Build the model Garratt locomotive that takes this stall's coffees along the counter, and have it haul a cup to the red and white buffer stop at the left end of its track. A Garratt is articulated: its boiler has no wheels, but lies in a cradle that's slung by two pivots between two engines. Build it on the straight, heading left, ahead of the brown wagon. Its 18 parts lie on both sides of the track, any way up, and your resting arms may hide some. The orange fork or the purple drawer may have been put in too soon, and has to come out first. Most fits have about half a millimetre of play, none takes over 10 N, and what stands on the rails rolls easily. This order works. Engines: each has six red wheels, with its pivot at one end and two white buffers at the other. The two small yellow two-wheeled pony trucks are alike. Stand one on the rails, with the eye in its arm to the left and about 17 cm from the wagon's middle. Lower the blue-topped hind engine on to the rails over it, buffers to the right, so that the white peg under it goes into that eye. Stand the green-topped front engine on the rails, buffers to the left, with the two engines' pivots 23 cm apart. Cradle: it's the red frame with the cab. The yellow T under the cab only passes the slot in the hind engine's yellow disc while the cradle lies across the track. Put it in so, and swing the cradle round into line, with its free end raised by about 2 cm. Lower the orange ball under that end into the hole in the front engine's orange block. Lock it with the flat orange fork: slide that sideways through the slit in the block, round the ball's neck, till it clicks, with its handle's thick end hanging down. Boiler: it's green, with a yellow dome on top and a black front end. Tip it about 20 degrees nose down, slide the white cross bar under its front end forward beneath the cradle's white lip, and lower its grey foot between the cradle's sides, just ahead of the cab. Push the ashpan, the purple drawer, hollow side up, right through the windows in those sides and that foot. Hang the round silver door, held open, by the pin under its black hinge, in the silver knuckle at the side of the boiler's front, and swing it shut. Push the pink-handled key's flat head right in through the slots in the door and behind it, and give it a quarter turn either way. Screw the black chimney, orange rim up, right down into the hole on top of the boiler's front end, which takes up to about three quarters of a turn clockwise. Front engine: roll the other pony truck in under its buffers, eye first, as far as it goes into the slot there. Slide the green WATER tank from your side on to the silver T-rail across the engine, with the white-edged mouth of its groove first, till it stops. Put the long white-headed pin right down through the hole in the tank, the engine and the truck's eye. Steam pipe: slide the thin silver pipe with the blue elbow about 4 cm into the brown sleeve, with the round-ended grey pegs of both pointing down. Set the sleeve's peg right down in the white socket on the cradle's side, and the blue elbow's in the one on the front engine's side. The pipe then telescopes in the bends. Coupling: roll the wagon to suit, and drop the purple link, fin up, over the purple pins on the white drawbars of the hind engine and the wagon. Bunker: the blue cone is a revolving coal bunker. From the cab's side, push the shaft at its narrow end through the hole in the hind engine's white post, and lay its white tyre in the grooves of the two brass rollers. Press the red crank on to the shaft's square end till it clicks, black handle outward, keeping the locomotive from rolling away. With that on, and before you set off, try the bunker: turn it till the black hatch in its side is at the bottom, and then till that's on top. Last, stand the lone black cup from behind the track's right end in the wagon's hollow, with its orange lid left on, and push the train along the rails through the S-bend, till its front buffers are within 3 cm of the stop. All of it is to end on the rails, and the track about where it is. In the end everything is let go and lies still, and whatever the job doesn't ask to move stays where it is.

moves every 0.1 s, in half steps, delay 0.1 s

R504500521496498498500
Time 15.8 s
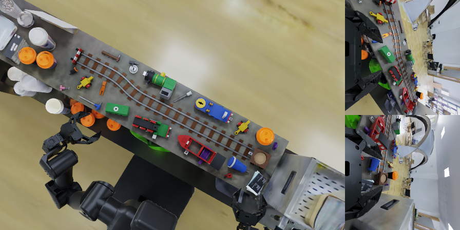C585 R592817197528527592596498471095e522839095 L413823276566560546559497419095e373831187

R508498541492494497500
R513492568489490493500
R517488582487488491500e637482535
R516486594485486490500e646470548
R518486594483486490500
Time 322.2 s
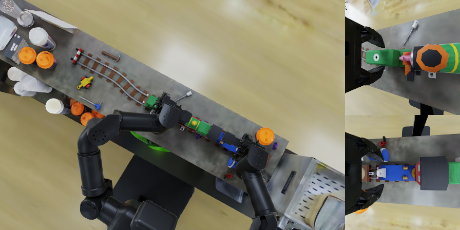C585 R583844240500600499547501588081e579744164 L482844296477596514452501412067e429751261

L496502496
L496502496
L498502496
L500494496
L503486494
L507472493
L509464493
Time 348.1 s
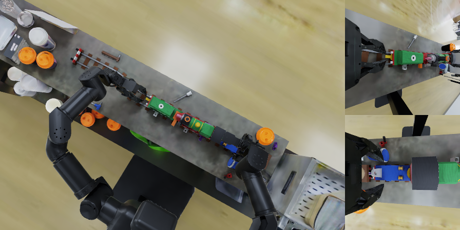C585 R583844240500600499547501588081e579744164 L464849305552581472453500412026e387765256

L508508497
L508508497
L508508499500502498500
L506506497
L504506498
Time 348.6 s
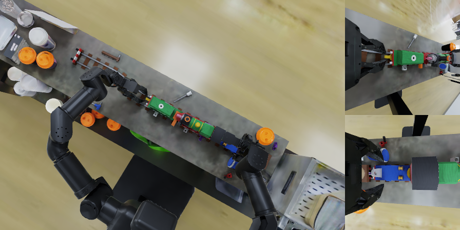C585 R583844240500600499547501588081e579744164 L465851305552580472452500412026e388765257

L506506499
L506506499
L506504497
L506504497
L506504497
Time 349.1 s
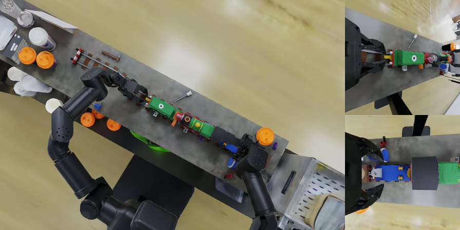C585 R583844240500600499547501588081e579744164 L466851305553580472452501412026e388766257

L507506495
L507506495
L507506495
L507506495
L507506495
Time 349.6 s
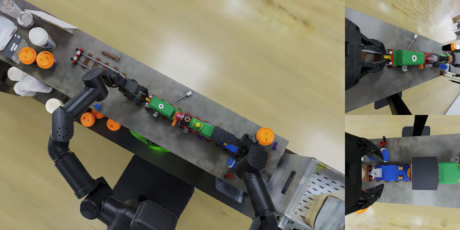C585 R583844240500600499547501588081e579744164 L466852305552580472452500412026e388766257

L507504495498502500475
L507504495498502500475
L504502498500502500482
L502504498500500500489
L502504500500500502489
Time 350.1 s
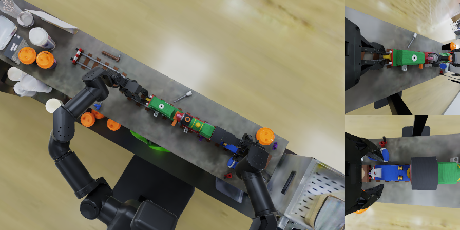C585 R583844240500600499547501588081e579744164 L467853304553580471452500413012e389766257

L502504500500500502489
L500504498
L500504500
hold
hold
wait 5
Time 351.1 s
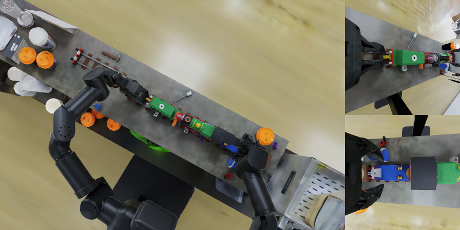C585 R583844240500600499547501588081e579744164 L467853304552580471451500413012e389766257

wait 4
L496502500
L492502499500496500490
L492502497
L490502497
L492502497
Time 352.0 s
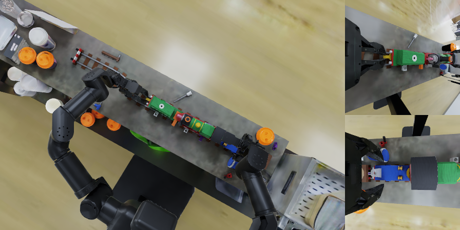C585 R583844240500600499547501588081e579744164 L467853304553580472453500412012e388766257

L492502497500498500490
L490502495
L490502495
L491502493
L495502493
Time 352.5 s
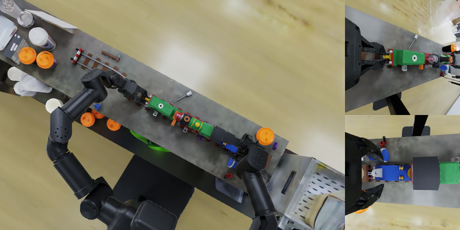C585 R583844240500600499547501588081e579744164 L465853304553580473454501411012e387766256

L495502493
L493502493
L491502491
L493502491
L495504491
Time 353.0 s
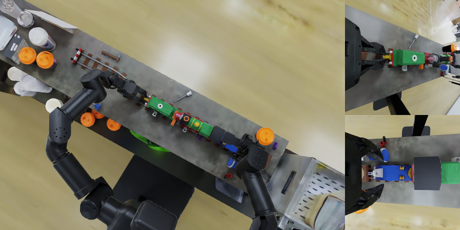C585 R583844240500600499547501588081e579744164 L464853304554580474454501411012e386766256

L497506494
L497506494
L497506494
L497506494
L497506494
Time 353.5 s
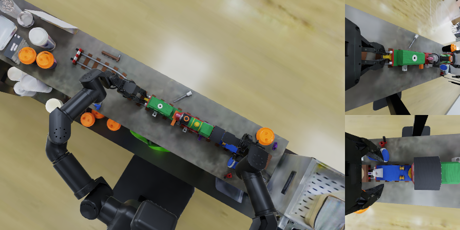C585 R583844240500600499547501588081e579744164 L465853304554580474454501411012e386766256

L497506494
L497506494
L497506494
L497506494
L497506494
L497506494
L497506494
L497506494
L497506494
L497506494
L497506494
L497506494
L495506493500502504490
L493506491499502506490
L491506491499504508490
L491506489499504508490
L491508491499502506490
L491512491
L496504496
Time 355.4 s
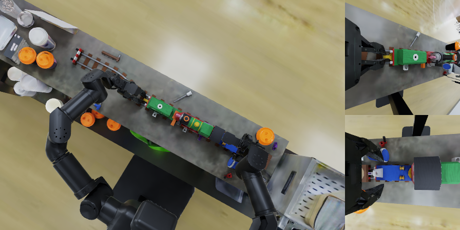C585 R583844240500600499547501588081e579744164 L463854303550582473453500412012e386765256

L496504496
L496504496
L496504496
L496504498
L496502498
L496502498
L496502498
L496502498
L496502498
L496502498
L496502498
L496502498
L496502498
L496502498
L496502498
L498502496
L500502496
L500502496498502500490
L503502494
L505502494
L505502492
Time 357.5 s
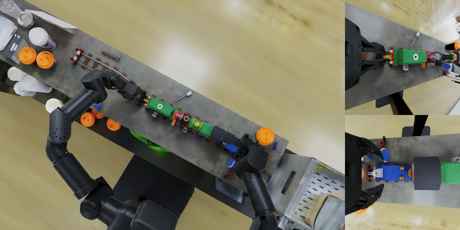C585 R583844240500600499547501588081e579744164 L464854303550582473453500412012e386765256

L507502493
L507502493500504500490
L505500492
L503500494
L502502496
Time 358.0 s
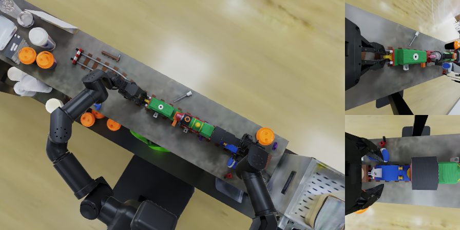C585 R583844240500600499547501588081e579744164 L465854302550582473452500412012e387765256

L502502496
L500502496
L500500496
L500500496
L500500496
L500502496
L500502496
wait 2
L500500496
L500500496
L500500496
L500500496
R515502490 L500500496
R528504483 L500500496
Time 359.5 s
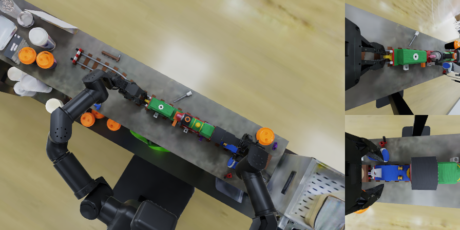C585 R583844240500600500547500588081e580745163 L465854302550582472452500412012e387765256

R526504483500502500500 L500502496
R515514490 L500502496
R509520493
R509524493
R505522494
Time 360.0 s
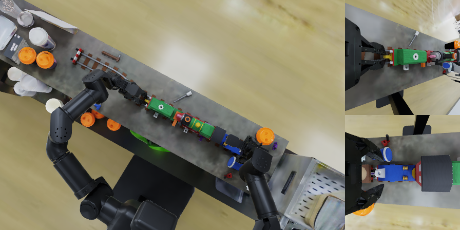C585 R587846237500600500547500588081e581746161 L465854302550582472452500412012e387765256

R502518498
R502516498
R502516498
R502516498
R502516498
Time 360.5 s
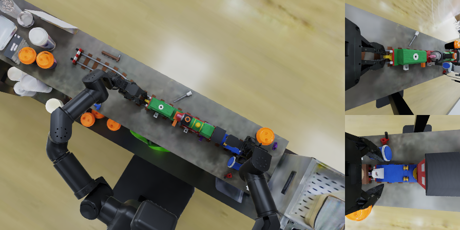C585 R588851237500600500547500588081e582748162 L465854302550582472452500412012e387765256

R502510500
R500506500500502500460
R500502500500500500460e504508496
R500502500500500500460
R498502500500500502460
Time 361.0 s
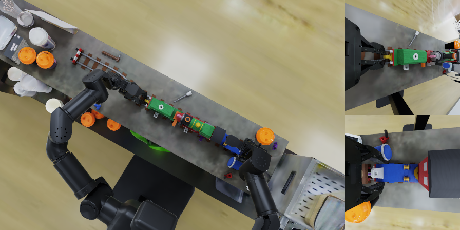C585 R588852237500600500548500588064e582749162 L465854302550582472452500412012e387765256

R498500500500500502460
R498500500500500502460
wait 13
R496500502 L498500498
R494500501 L496500498
R492500503 L496500500
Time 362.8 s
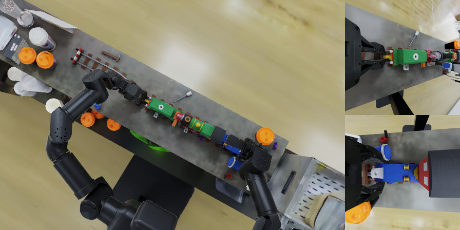C585 R588852237499600500548501588064e583750161 L465854302550582472452500412012e387765256

R491500505 L494500499
R491500505 L494500499
R491500505 L496500500
R491500505 L496500500
R491500505 L496500500
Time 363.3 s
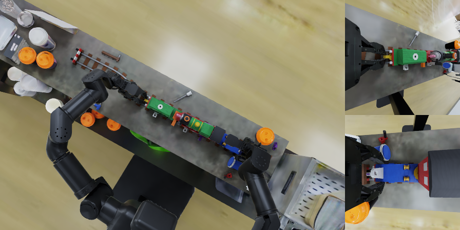C585 R587852237499600500548501588064e582750162 L464854303550582472452500413012e387765256

R492500503 L496500500
R492500503 L494500499
R491500505 L494500499
R491500505 L494500499
R491500505 L496500500
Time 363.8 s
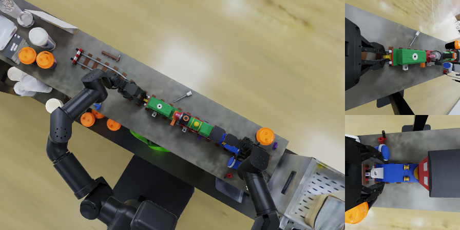C585 R586852238499600500548501588064e582750163 L464854303550582472451500413012e387765256

R494500503 L496500500
R494500503
R496500504
R496500502
hold
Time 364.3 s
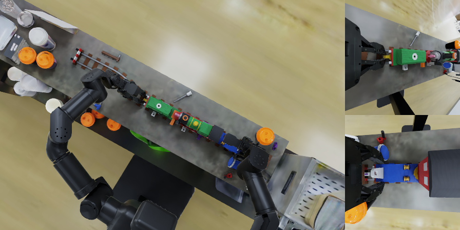C585 R585852238499600500548501588064e582750163 L463854303550582472451500413012e387765256

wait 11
L500500496
L500500496
L500500496
L500500496
R500500500500500500514 L500500496498500500514
L500500496
hold
R508500501500502498496 L506492505500500498495
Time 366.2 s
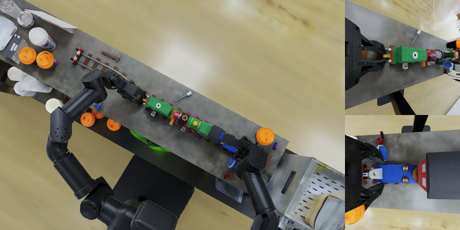C585 R584852238498600500547501588073e582749163 L462855302549582471451498413021e387766256

R508500501500502498492 L508492505500500498491
R506500501500500498492 L505492507502498498492
R506500501 L506492505
R506500501 L506492503
R506500501 L504494502
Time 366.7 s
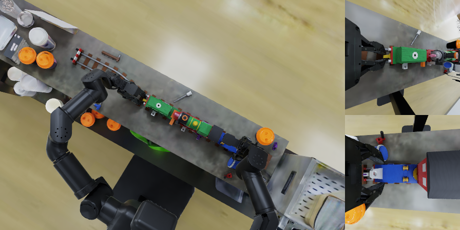C585 R584852238499600500547501588068e581749163 L463855302549582471452498413015e387766256

R506500501 L504494502
R504500500500502500514 L504494504500500498509
R504500500500502500514 L504492504500500498509
R504500498500502500512 L504494504502500498508
R502500498500500500506 L505492507
